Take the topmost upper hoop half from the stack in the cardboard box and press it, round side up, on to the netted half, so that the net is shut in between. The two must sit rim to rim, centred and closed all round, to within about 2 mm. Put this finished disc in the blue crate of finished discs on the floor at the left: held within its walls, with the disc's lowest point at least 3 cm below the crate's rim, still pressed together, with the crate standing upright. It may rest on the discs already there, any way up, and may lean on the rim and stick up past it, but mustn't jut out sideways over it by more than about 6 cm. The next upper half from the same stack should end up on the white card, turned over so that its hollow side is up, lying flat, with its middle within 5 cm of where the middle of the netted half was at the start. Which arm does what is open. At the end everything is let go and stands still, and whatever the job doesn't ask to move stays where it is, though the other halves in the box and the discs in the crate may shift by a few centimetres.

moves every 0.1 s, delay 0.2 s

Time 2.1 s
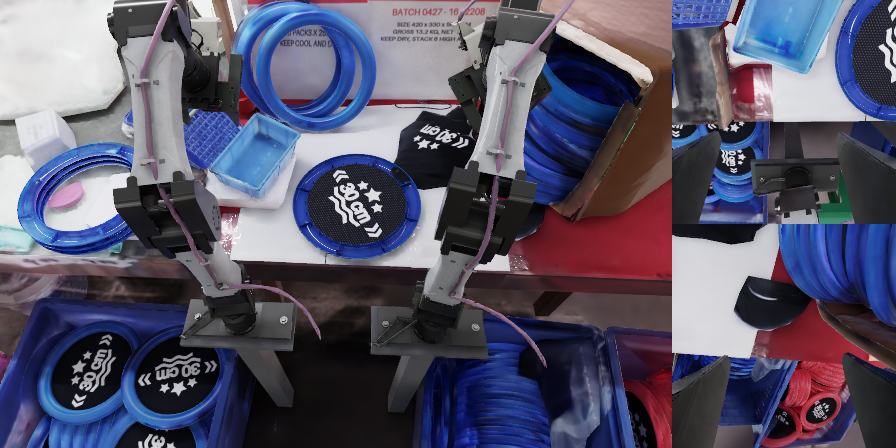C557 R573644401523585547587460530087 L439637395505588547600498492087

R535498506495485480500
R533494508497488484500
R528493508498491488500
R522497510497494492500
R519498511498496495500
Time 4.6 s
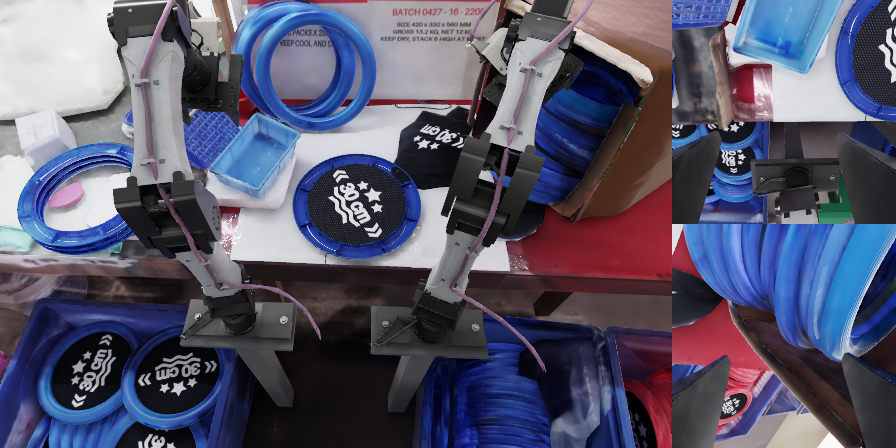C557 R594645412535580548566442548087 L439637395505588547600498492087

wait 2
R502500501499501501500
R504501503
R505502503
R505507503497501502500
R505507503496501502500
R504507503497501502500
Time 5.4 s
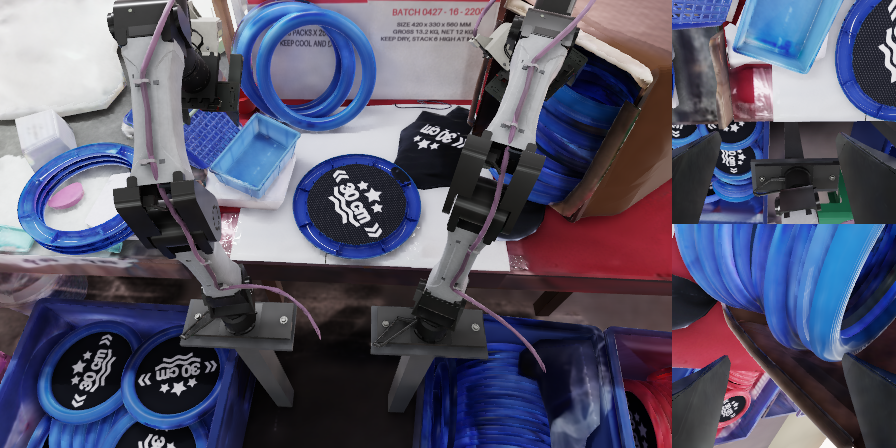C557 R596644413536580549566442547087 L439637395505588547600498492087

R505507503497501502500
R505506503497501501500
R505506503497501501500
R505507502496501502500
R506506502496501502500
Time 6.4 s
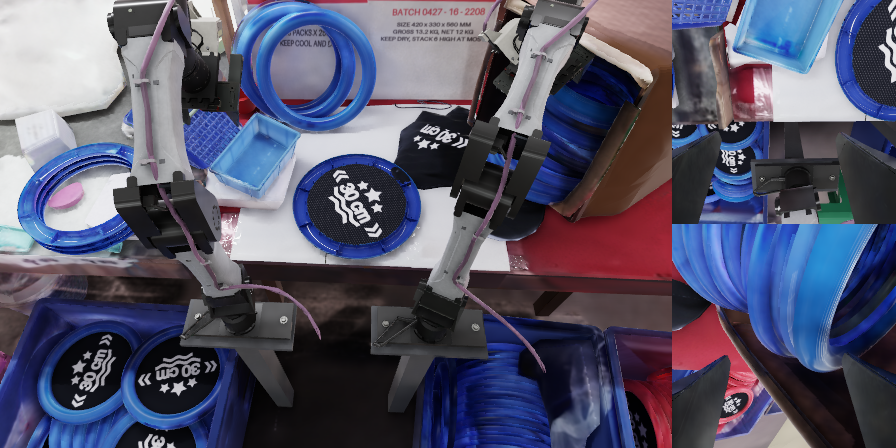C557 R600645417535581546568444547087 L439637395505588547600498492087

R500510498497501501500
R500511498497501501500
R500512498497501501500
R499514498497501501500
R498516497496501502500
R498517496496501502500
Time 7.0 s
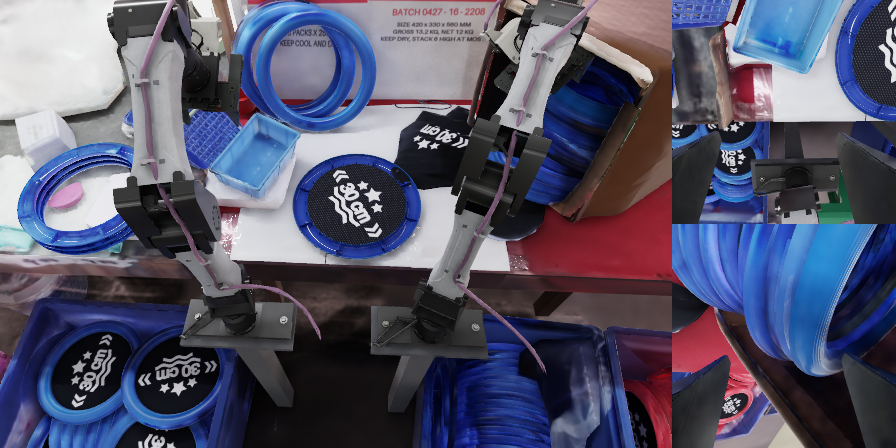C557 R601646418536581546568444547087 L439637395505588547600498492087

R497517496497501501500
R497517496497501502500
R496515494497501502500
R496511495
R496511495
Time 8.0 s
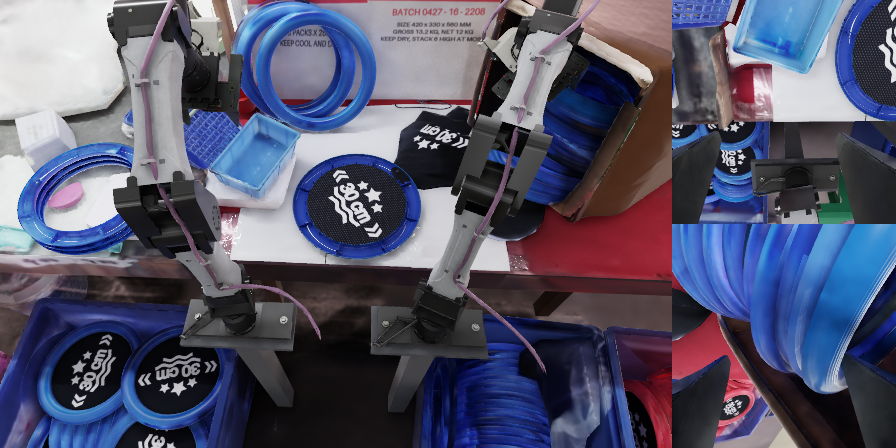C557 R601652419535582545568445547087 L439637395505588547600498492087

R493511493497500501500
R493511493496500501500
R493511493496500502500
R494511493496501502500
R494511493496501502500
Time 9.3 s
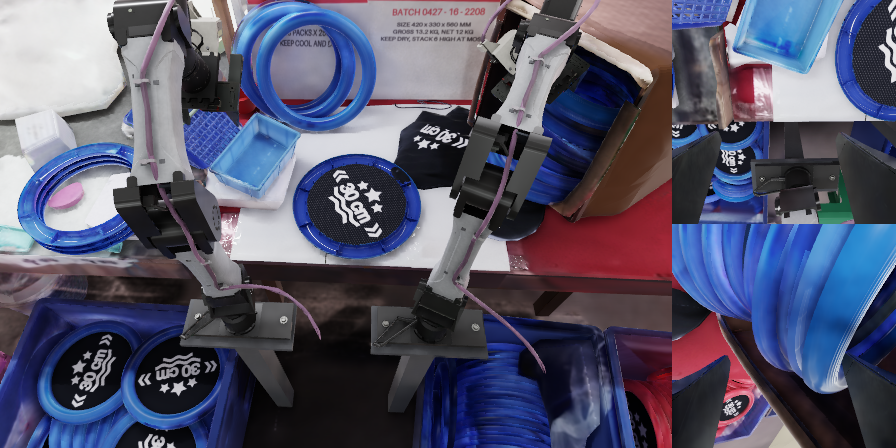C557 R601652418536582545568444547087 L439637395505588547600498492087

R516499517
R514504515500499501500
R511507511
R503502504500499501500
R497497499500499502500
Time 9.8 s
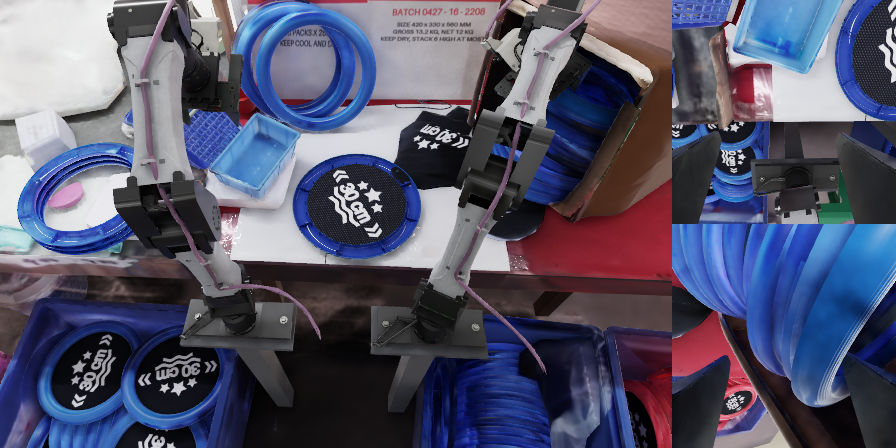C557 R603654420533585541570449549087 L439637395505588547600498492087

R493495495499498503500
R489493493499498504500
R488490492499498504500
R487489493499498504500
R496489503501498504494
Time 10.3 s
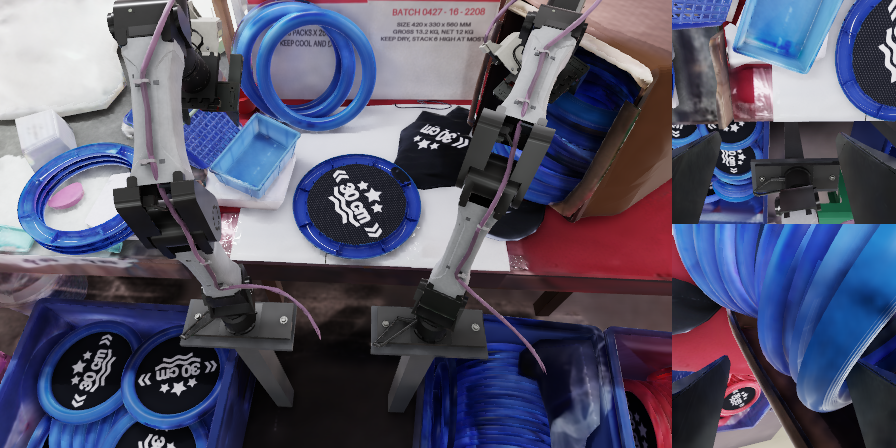C557 R601655417530588537571453552087 L439637395505588547600498492087

R506489512502499503494
R514492520502499503491
R520498522501499503494
R517500515501499502493
R511497510
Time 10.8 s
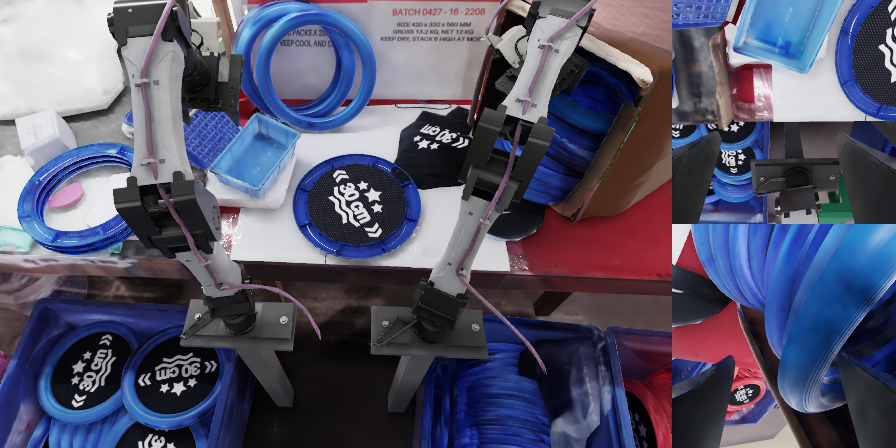C557 R601653419525591534574459554077 L439637395505588547600498492087

R505495506
R504494506503499499500
R504496505
R505496505
R505497504501499499495
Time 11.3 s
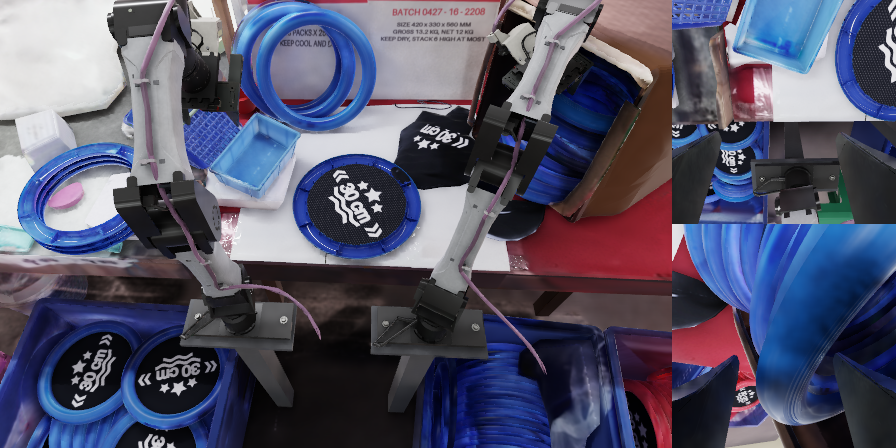C557 R603653421524591535574460554073 L439637395505588547600498492087

R503499503501499499495
hold
hold
hold
hold
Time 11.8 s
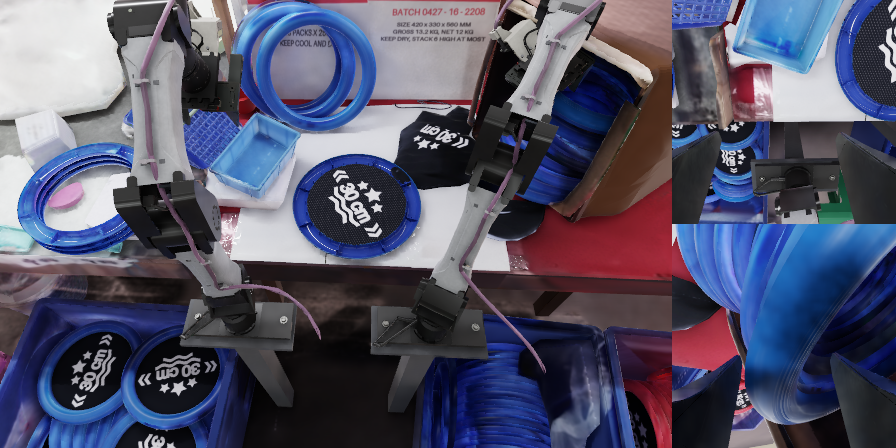C557 R604652422525590536573458554069 L439637395505588547600498492087

R500502499499500500460
R500502499499500501460
R500502499499500501460
R499502499499500500464
R499501499499500500465
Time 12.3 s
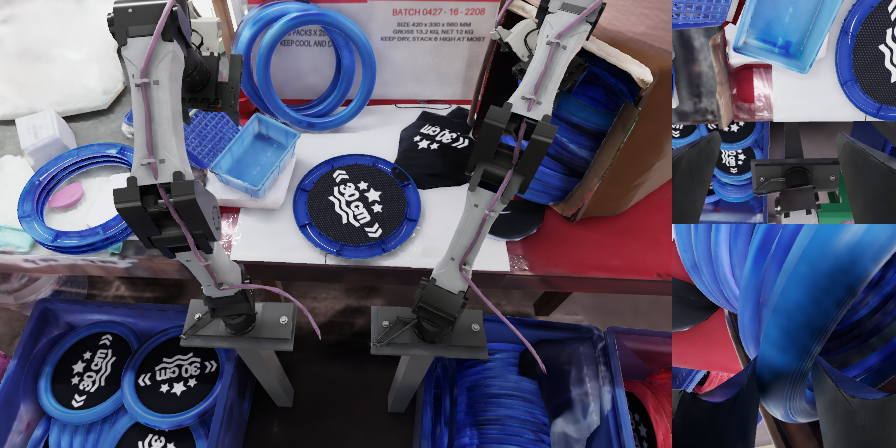C557 R604652422525590537573458554037 L439637395505588547600498492087

R499502499499500500465
R497493498500500498490
R494485496502500496490
R493477495503500494490
R491470492504500492490
R491471493505500493490
R492472494505500494490
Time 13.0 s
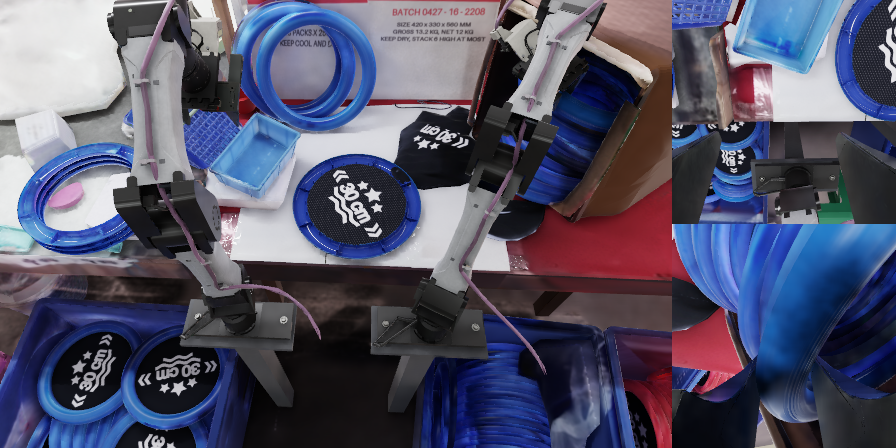C557 R604651421526589537573457554036 L439637395505588547600498492087

R496475495505501494490
R497479497504501495490
R497479497504501495490
R497479497504501495490
R497480497504501495490
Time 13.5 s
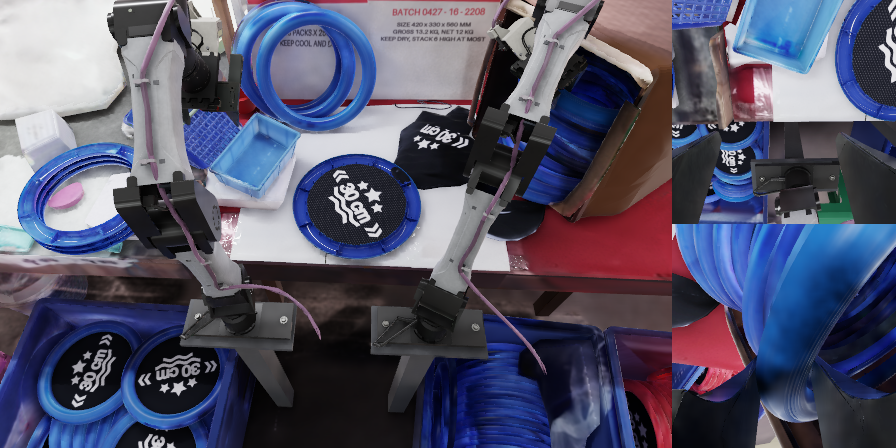C557 R603649421527589537572456554036 L439637395505588547600498492087

R498484498504501497490
R500491499502501498490
R501498501
R501501502
R501501503
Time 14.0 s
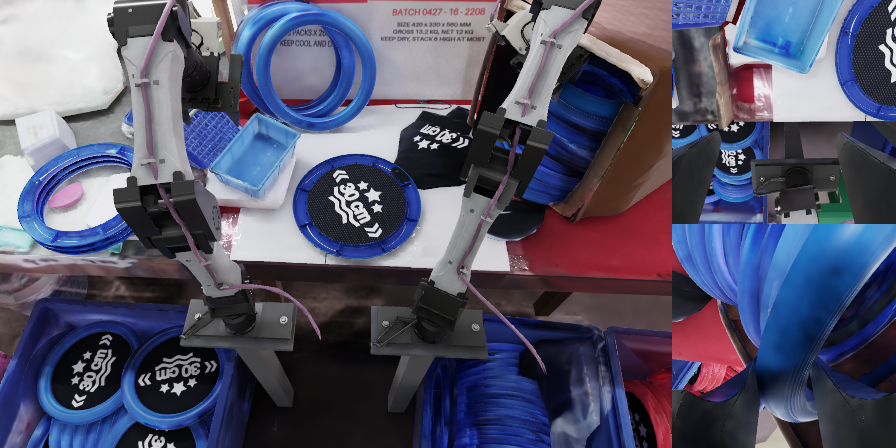C557 R602644419531586540570451552036 L439637395505588547600498492087

R501501503
R501502503
R500504502
R500505502
R500505502
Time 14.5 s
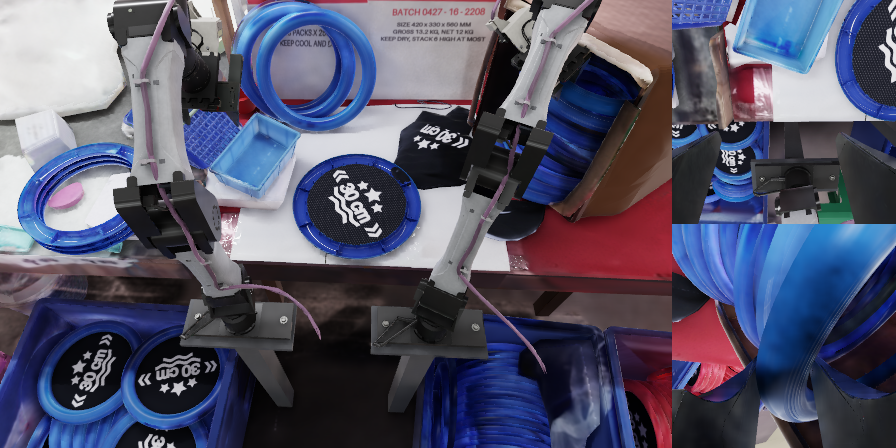C557 R602643420531586541570450551036 L439637395505588547600498492087

R501505502
R501505501
R501504501
R500502500
hold
hold
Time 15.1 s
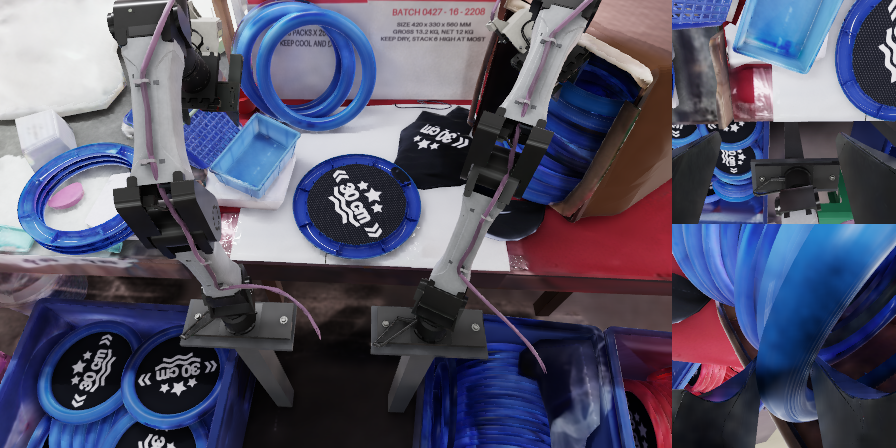C557 R602644420531586540570451552036 L439637395505588547600498492087

hold
R488501491502498498490
R476501482504496496490
R473497477503496497490
R470485471505496495490
R470485471506496494490
R471493472503496495490
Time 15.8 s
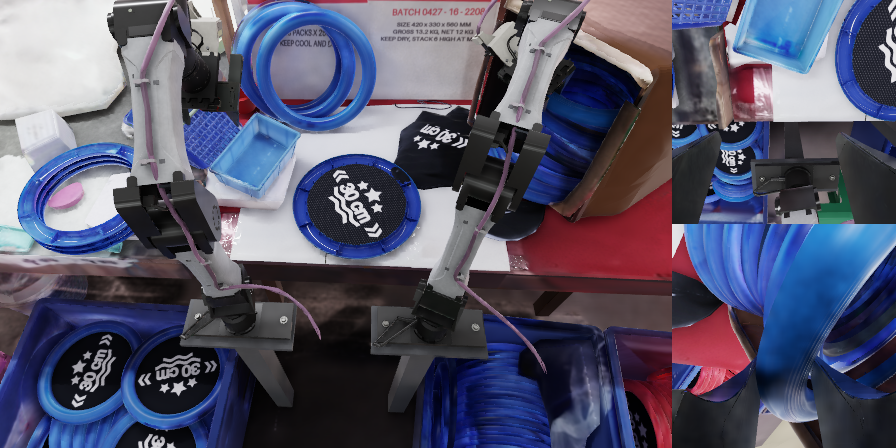C557 R596646417531584544567447553036 L439637395505588547600498492087

R471495473502498496490
R470497472501499496490
R466499469500500496490
R478496477501501497490
R479496475502502497490
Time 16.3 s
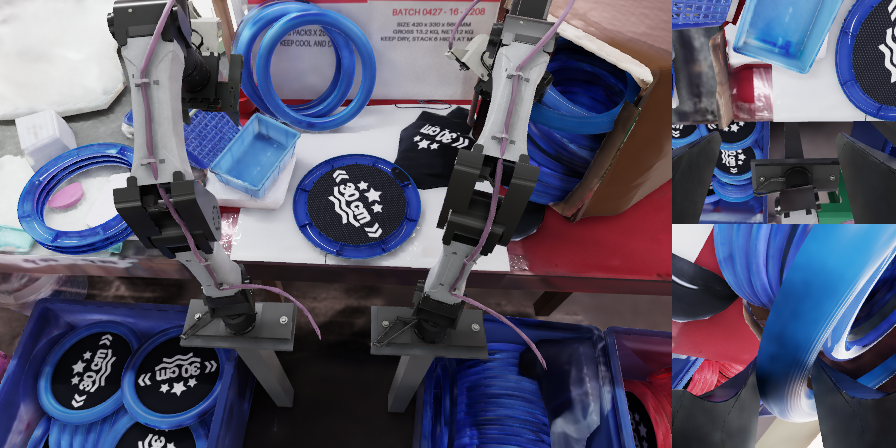C557 R581646407532582547561444556036 L439637395505588547600498492087

R476500471501502497490
R468502467500501497490
R479499474501502498490
R481500473501503497490
R478505471500502496490
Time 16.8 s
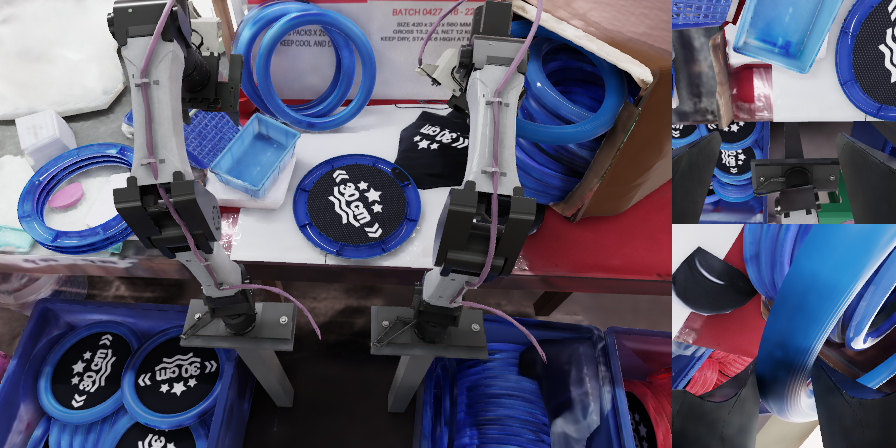C557 R570644399532580550558441557036 L439637395505588547600498492087

R470507466500501496490
R482503473501502496490
R485503473502502496490
R482507471501501495490
R474510467501499494490
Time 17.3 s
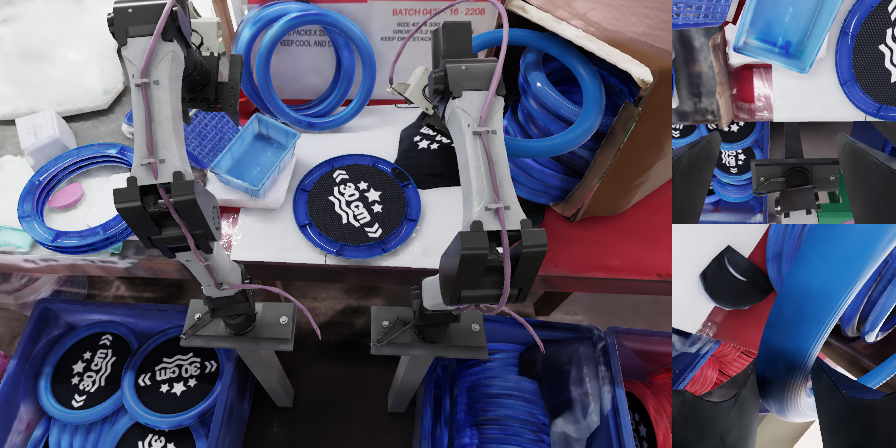C557 R559645391533579552554439558036 L439637395505588547600498492087

R486506475502501495490
R486507479502501496490
R481511480501499496490
R472515479500495496490
R471516481501494497490
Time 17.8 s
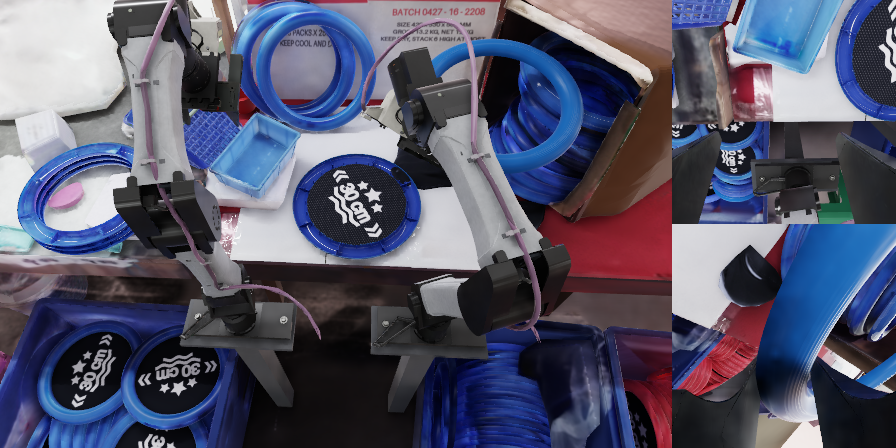C557 R546648382532578554545438564036 L439637395505588547600498492087

R471516485501494497490
R471516486500493497490
R484512490500497498490
R484516492499496497490
R480520492499492497490
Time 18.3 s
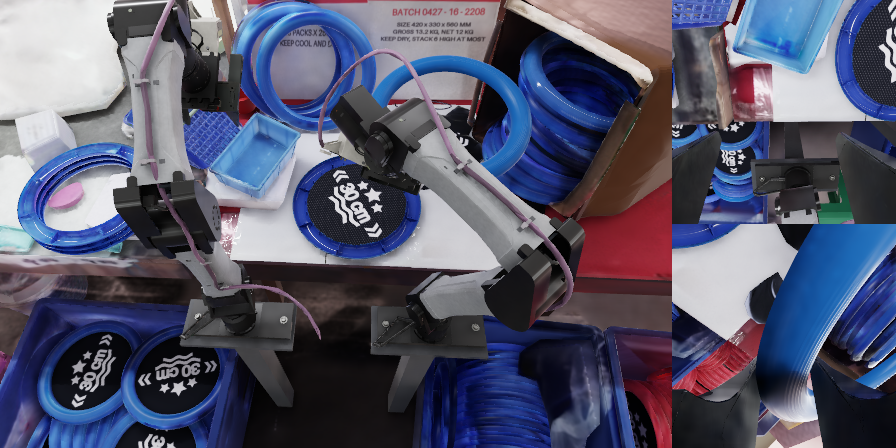C557 R530654377523579557533438571036 L439637395505588547600498492087

R476522492498490497490
R477527493497488497490
R477531494496485498490
R486526494496488498490
R488529494494484497490
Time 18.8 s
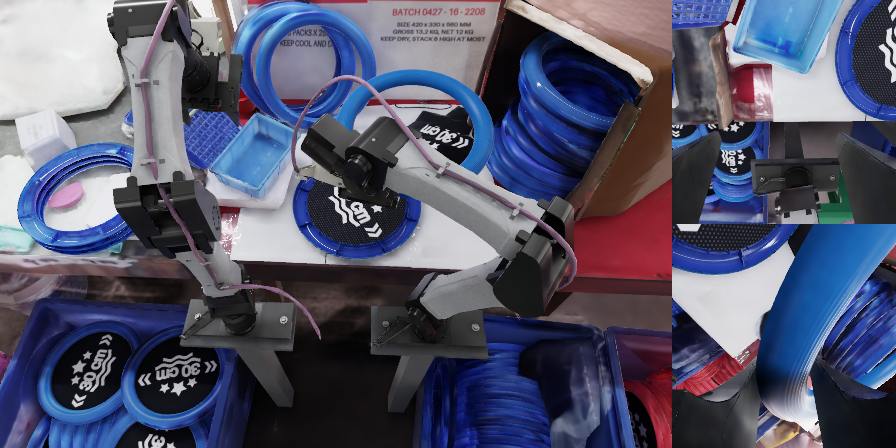C557 R519662374514580559522440577036 L439637395505588547600498492087

R486534495494481498490
R485541493492476497490
R486543492491474497490
R493530492493480497490
R497531492494482497490
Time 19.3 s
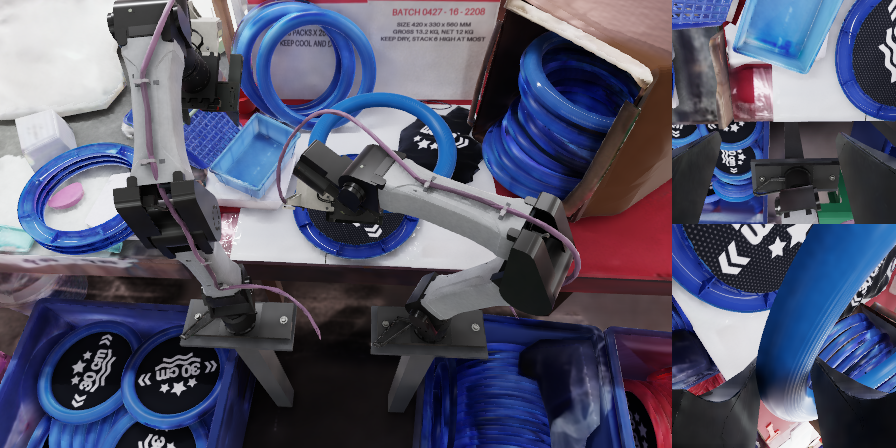C557 R510675374500583555505445583036 L439637395505588547600498492087

R499532494495484498490
R501534494494484497490
R504532494494486497490
R506527496496489498490
R507522496497492498490
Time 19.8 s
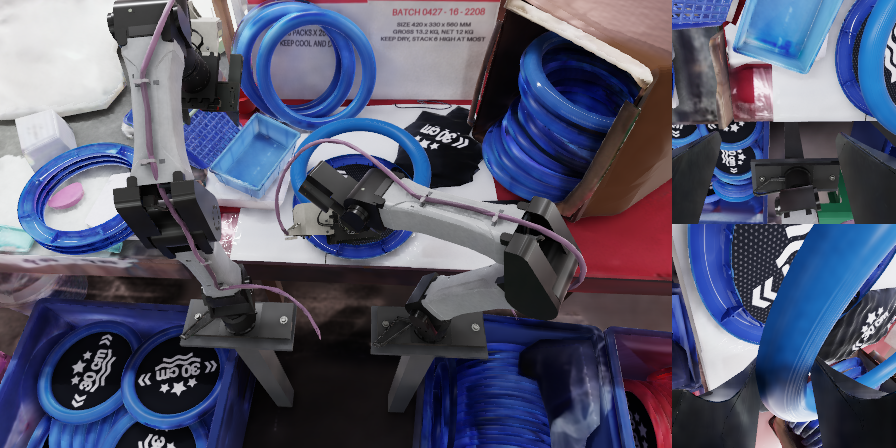C557 R507687372491587549487451586036 L439637395505588547600498492087

R507519496497493498490
R507516497497494499490
R507515497498495499490
R507513498498496499490
R506513497498496499490
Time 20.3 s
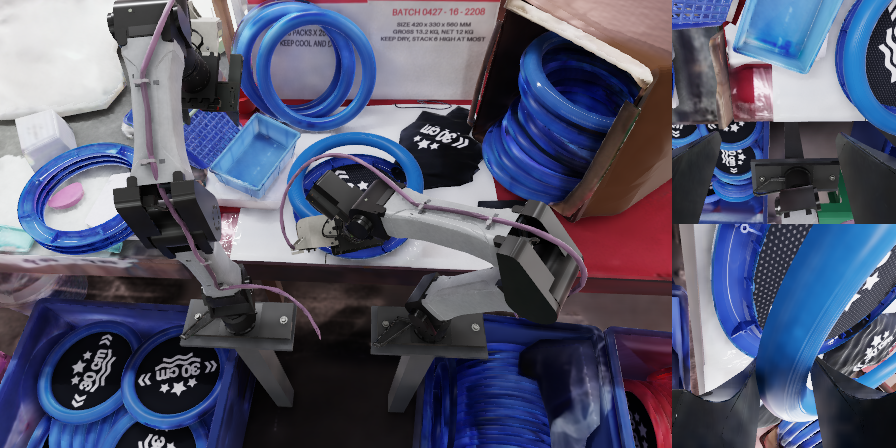C557 R508694371488588545480453586036 L439637395505588547600498492087

R507514497498496499490
R507512497498497499490
R507509497
R506506498
R506506498
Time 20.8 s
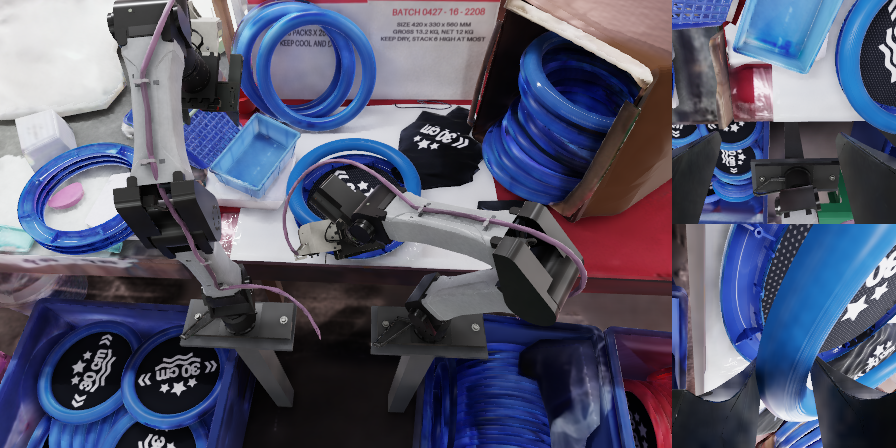C557 R508696371487589544477455586036 L439637395505588547600498492087

R506506498
R506506498
R505504498
R502501500
hold
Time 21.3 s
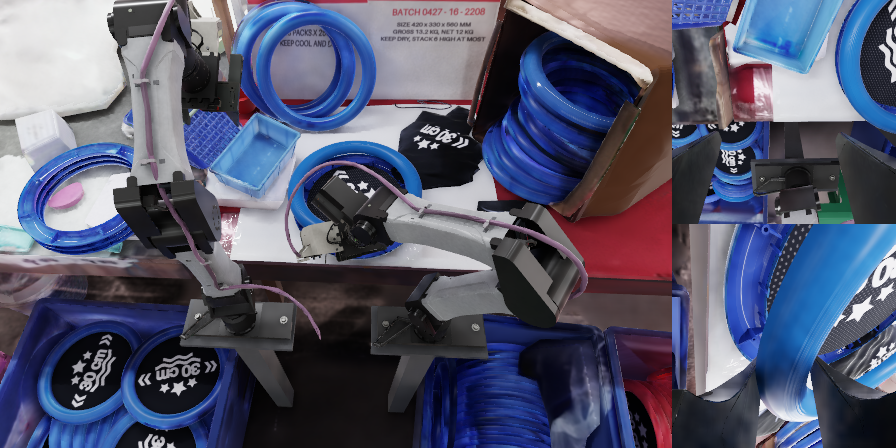C557 R509698370488590543477455586036 L439637395505588547600498492087

hold
hold
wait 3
R500508500499500499490
R500516500497500498490
R501520499497500498490
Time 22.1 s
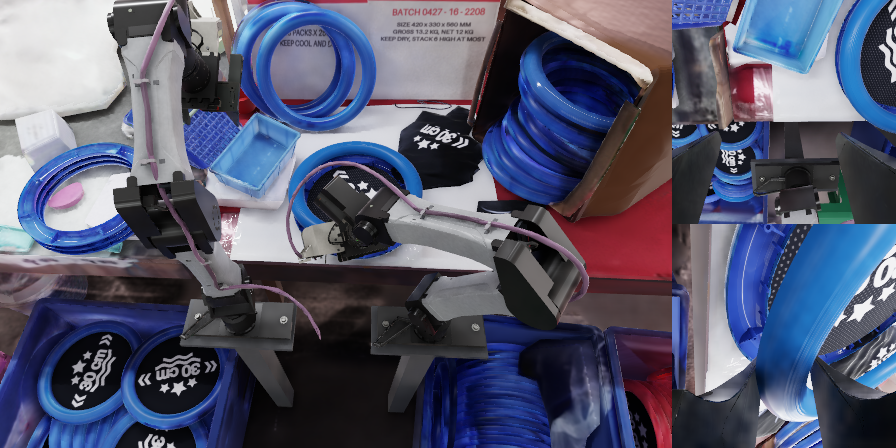C557 R509698371487589543477455586036 L439637395505588547600498492087

R502520498497500497490
R502514498
R502511498
R501506498499500499514
R501504499499500499507
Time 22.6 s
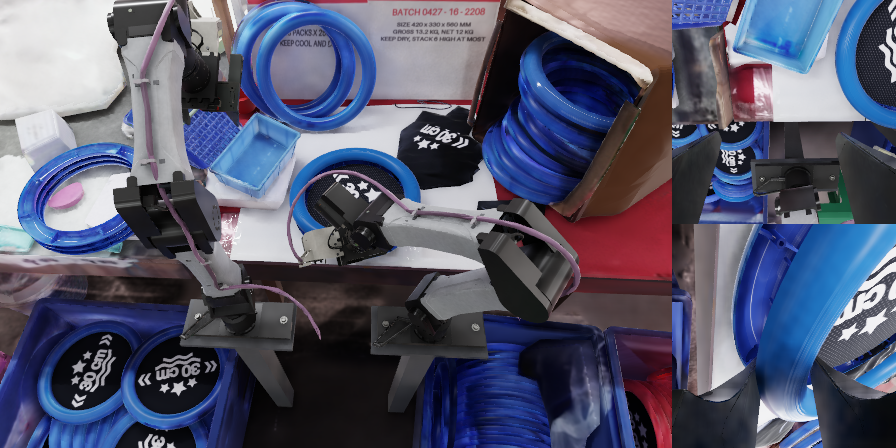C557 R509704371488590542476456587036 L439637395505588547600498492087

R501500498499500499519
R502498496499500499512
R502496495499500499514
R501495495499500499507
R500484495
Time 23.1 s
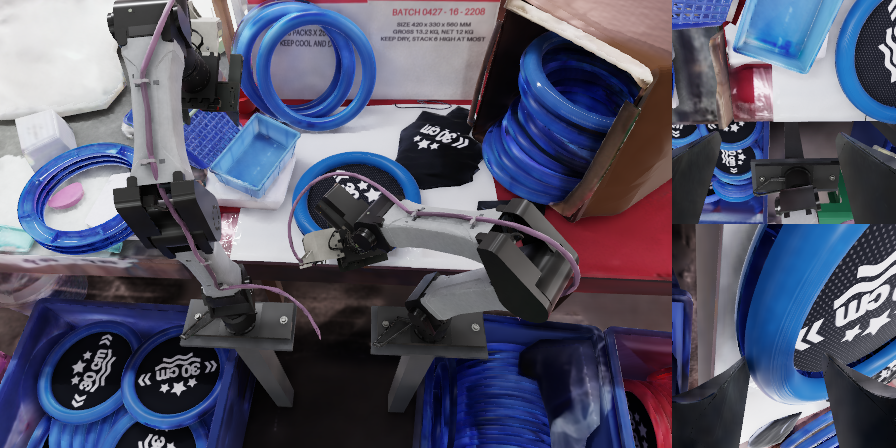C557 R510704370488590542476457587058 L439637395505588547600498492087

R500473495
R497467504500504503496
R495468511500508505500
R502480517496514504492
R508489522493520504494
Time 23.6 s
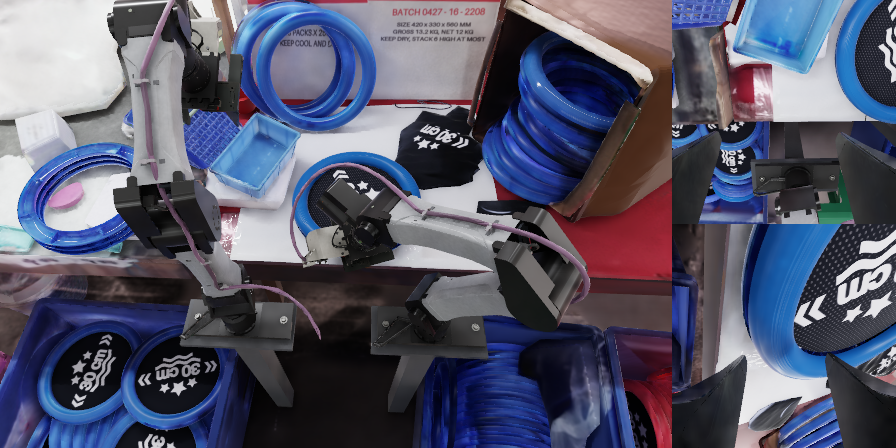C557 R512697369491591540477459588059 L439637395505588547600498492087

R511495524491522505492
R510497524491523506495
R507497522492521506492 L509512497496500500485
R505497520492519505494 L517524495492501501485
R504497517492517505500 L522533493489500501492
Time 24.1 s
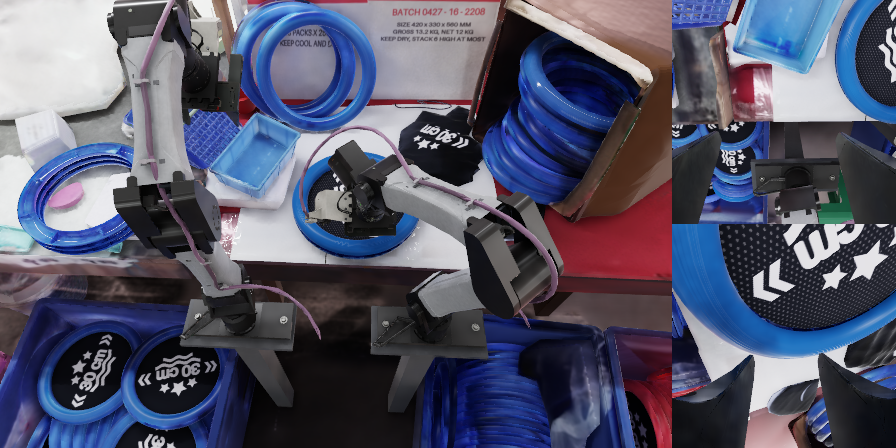C557 R519695380499594534505466594047 L439638395505589546600498492081

R504497517493517505494 L524533491489499502485
R505498518493517505495 L524533490489498503485
R504498518494517505500 L523532490490498503491
R504498518494517505494 L522533491490498503485
R504498518493518505494 L522535491489497503485
